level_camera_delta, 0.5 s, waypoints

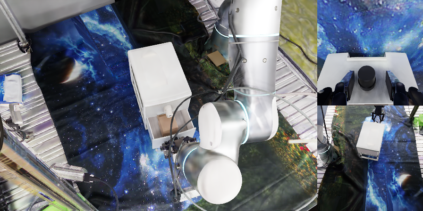R 73 930 338, -15 85 51, -96 -1 -28, 46. Camera 1000, 2 89 46, 100 -2 0

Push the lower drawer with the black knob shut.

R485502565501499500501
